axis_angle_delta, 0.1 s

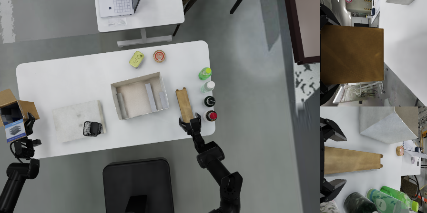R 474 -417 47, 76 12 -64, 15 -99 0, 91. L 579 506 171, 93 27 -26, -28 96 0, 104. Camera 470 -233 1366, 6 -2 -100, -11 -99 1

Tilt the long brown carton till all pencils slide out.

right position: 0.3 -0.1 -0.7; rotation: 0.30 0.65 -0.70 0.2; gripper: 9.2
left position: 0.0 0.0 0.0; gripper: 6.3
